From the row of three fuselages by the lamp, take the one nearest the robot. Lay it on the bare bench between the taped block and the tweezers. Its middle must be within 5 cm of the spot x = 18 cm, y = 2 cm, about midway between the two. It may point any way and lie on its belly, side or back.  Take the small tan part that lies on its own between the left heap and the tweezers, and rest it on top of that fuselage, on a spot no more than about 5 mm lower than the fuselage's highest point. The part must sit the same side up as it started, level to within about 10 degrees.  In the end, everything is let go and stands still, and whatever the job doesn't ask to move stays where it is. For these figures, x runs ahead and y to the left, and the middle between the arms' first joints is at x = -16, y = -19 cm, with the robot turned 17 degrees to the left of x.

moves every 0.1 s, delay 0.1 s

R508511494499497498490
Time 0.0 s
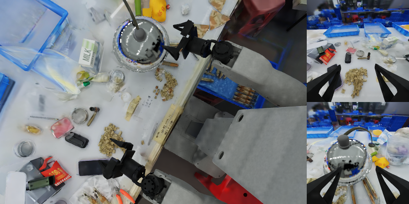C585 R510658329418535545548499588089e647651247 L451660218417536543547503588089e594650148

R515523490498494495489
R521532487497492493475
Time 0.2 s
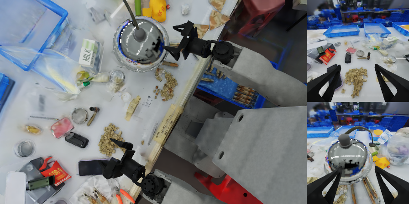C585 R512661326417537542544499590078e651649248 L451660218417536543547503588089e594650148

R523533487497492492481
R523532489498492493492
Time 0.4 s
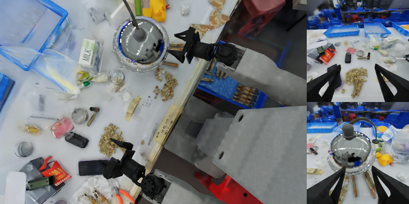C585 R516667323417542536539499592058e656647249 L451660218417536543547503588089e594650148

R516522494499495495500
R513525496498496495486
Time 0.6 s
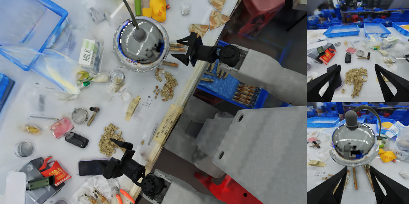C585 R520672320417546531534499594058e660645251 L451660218417536543547503588089e594650148

R512531494498494495486
R513536492498493494493
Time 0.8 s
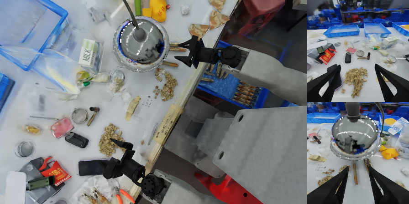C585 R521676319417548527531500595044e663644253 L451660218417536543547503588089e594650148

R509538496498494494495
R504540497498495495494
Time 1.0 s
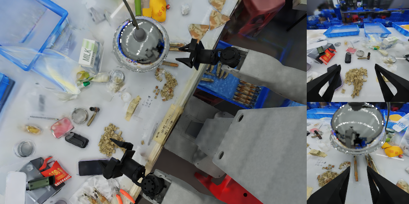C585 R524684317418552523527499596042e664643255 L451660218417536543547503588089e594650148

R500526499499497497500
R495520503500498498500
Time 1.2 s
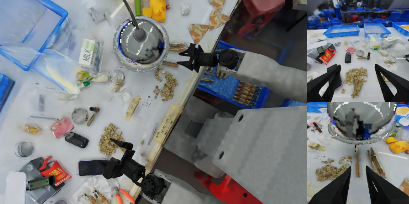C585 R525692316419555520524501597038e665643256 L451660218417536543547503588089e594650148

R492519505500498499500
R491520504
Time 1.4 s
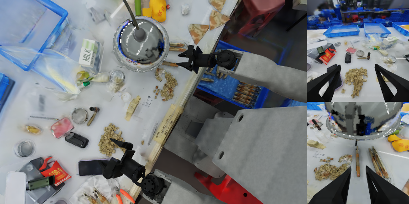C585 R523694316419555519523501597038e663644258 L451660218417536543547503588089e594650148

R495517504500499499500
R496513503500499499500
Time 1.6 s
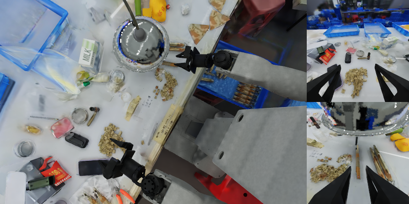C585 R522697317419556518523501597038e662645259 L451660218417536543547503588089e594650148

R497512503
R496510504500499499500
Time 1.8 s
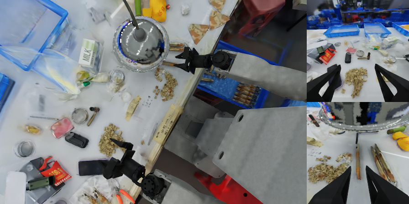C585 R522700317419556518522501598038e661646259 L451660218417536543547503588089e594650148

R497509503
R497508503
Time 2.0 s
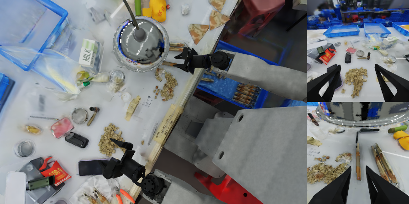C585 R521701317419557517521501598038e660646260 L451660218417536543547503588089e594650148

R497508503500499499500
R497509503
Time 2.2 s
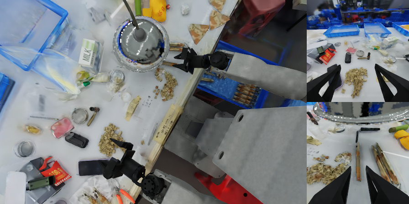C585 R521703317419557516521502598038e660647260 L451660218417536543547503588089e594650148

R498506504
R499503504
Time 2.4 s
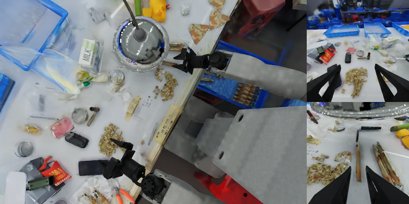C585 R521704317420557516521502598038e659647261 L451660218417536543547503588089e594650148

R499502502
R499502502
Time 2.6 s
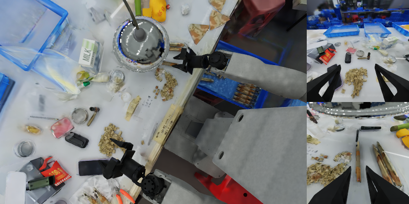C585 R521704317420557516521501598038e659647261 L451660218417536543547503588089e594650148

R499501502
hold
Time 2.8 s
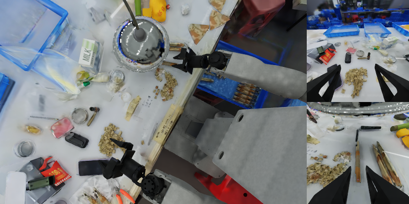C585 R520704317420557516521501598038e659647261 L451660218417536543547503588089e594650148

hold
hold
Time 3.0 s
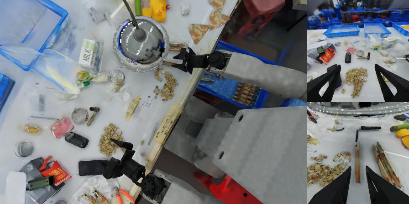C585 R520704318420557516521501598038e658647261 L451660218417536543547503588089e594650148

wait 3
R496507500500499500500
R492513500
R492514500
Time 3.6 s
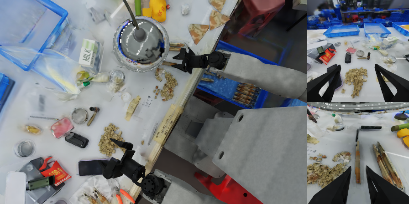C585 R519707317420558515520501598038e657648262 L451660218417536543547503588089e594650148

R493510501
R494508501
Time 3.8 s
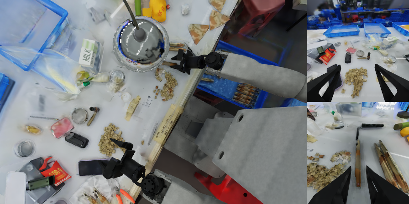C585 R518709318420557515519501598038e656649263 L451660218417536543547503588089e594650148

R495508500500499500500
R495506500
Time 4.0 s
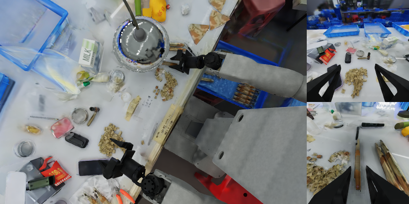C585 R517711318420557515519501598038e655649263 L451660218417536543547503588089e594650148

R497503500
R497504500
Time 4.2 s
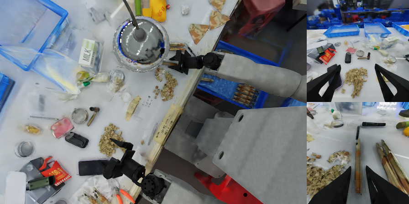C585 R516712318419557515518501598038e654650264 L451660218417536543547503588089e594650148

R496505500
R496506500
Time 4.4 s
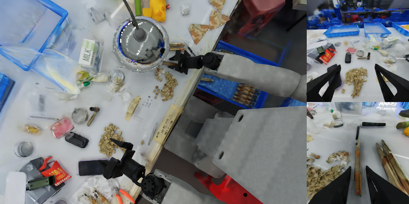C585 R516713318420558515518501598038e653650264 L451660218417536543547503588089e594650148

R497502500500500500472
R499500500500500500472
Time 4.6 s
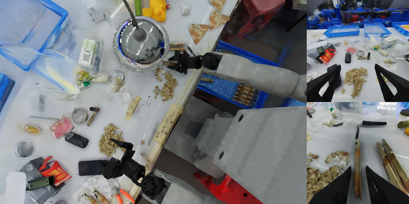C585 R515713319419557515518500598024e653650264 L451660218417536543547503588089e594650148

R500500499500500500486
R500501498500500500494
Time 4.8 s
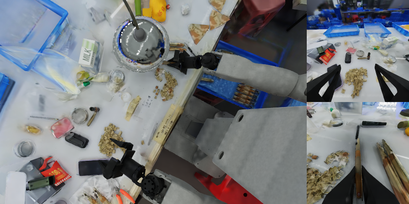C585 R515713319419557515518500598016e652650264 L451660218417536543547503588089e594650148

R500501498500500500494
R500500499500500500494
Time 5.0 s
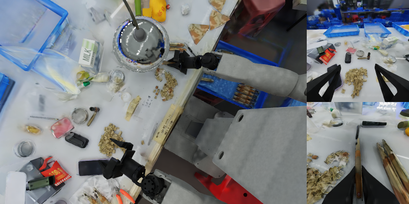C585 R515713318419557515518500598016e652650264 L451660218417536543547503588089e594650148

R500500500500501500504
hold
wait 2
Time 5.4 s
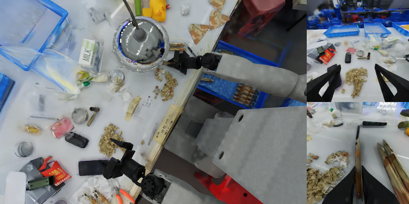C585 R515713318419557515518501598016e652650264 L451660218417536543547503588089e594650148

hold
R502493499 L505506500497503497500
R504486497 L510512500494506495500
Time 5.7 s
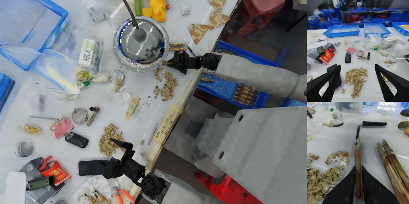C585 R515713318419557515518500598016e653650264 L451661218418537544548503588089e594650147

R507480486500495500500 L514519498490509493495
R513482475500491500500 L516521497488511492495
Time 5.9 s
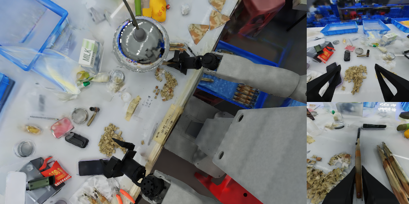C585 R515708316418556513517501599016e655649264 L454664217422544546553505585087e592649143

R512490481500493499500 L511515498491508494492
R512497479500492499500 L509511498493506496490
